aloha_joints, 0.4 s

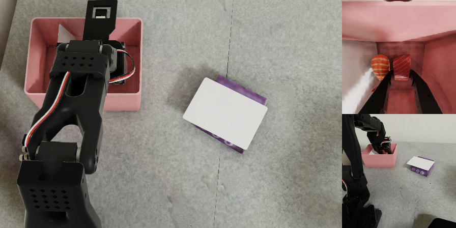R joints -4 22 4 43 -85, 275 5 27, 36 1 -93, 9 -100 3, 19. Camera -24 -98 675, 35 3 -94, 10 -100 0
[-0.064, 0.382, 0.075, 0.746, -1.483, 0.17]

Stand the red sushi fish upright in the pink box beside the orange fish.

[-0.064, 0.394, 0.069, 0.743, -1.482, 0.28]
